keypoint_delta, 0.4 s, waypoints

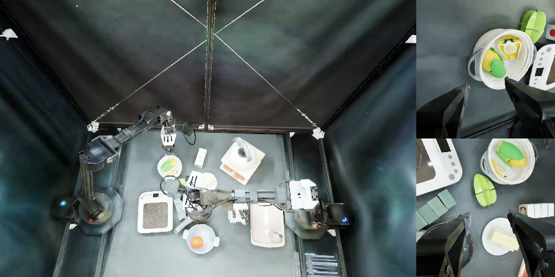R -69 1079 281, -39 83 40, 26 -31 91, 46. L -155 1120 468, 3 92 -38, 10 -38 -92, 43. Camera 1225, 2 90 43, 100 -2 0

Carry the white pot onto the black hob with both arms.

R473531525496498493478498487 L500510514493499496499502505
